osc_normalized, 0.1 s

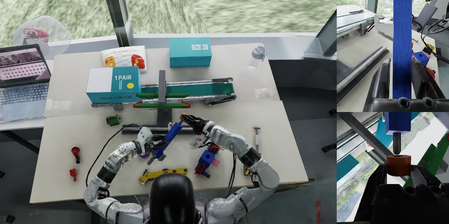R 361 -57 243, 67 68 -30, -31 62 72, 31. L 300 22 153, 34 -91 -23, -88 -40 26, 24. Camera -30 8 1063, 45 0 -90, -3 -100 -2

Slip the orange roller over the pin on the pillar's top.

[0.002, -0.007, -0.004, -0.008, -0.002, -0.009, 1.00, 0.000, 0.000, 0.000, 0.000, 0.000, 0.000, 1.00]
